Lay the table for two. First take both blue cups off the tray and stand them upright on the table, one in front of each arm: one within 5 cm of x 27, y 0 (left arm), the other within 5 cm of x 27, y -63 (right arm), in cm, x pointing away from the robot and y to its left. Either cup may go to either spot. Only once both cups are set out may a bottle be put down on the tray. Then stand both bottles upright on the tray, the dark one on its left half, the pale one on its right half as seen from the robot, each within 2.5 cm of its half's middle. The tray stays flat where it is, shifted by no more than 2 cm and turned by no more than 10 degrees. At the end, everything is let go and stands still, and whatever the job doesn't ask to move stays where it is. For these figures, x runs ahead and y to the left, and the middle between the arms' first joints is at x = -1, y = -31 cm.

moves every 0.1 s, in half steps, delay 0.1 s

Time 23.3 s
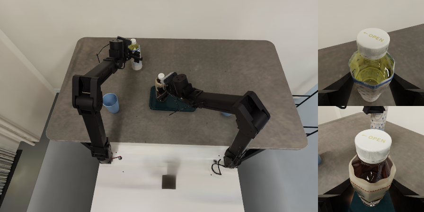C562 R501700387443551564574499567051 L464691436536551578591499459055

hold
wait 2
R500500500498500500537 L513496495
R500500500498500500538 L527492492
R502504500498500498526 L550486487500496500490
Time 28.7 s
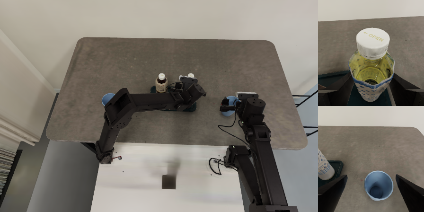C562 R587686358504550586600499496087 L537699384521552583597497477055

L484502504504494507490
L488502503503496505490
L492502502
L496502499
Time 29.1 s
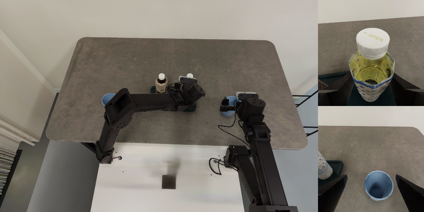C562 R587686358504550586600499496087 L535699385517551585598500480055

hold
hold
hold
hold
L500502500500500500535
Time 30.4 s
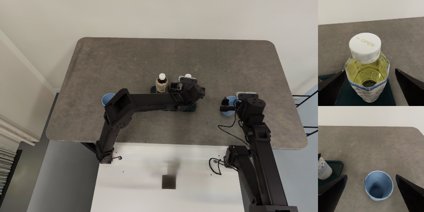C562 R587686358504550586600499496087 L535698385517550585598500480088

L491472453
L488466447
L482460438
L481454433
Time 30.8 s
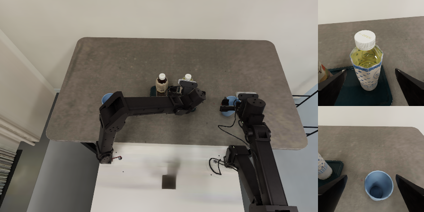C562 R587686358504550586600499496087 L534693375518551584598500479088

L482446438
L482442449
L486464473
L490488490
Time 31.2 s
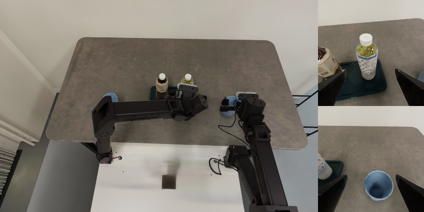C562 R587686358504550586600499496087 L532683364519551584598499479088

L492500502
L494500501
L497500503
L496500501
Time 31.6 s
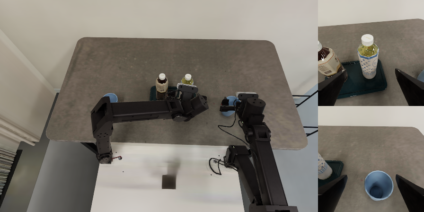C562 R587686358504550586600499496087 L531682363518551584598500479088

L498498500
hold
hold
hold
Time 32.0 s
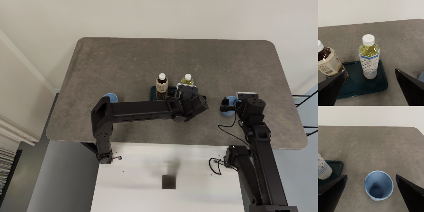C562 R587686358504550586600499496087 L531682364517551585598501480088

hold
hold
hold
hold
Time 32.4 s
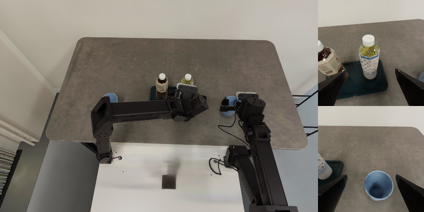C562 R587686358504550586600499496087 L531682364517550585598500480088

hold
hold
hold
hold
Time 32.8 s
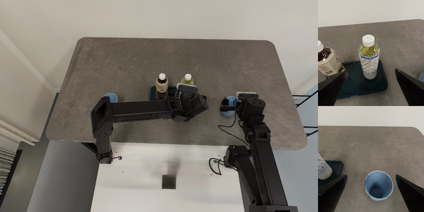C562 R587686358504550586600499496087 L531682364517550585598500480088

hold
hold
hold
hold
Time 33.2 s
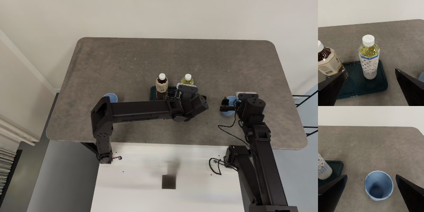C562 R587686358504550586600499496087 L531682364517550585598500480088

done
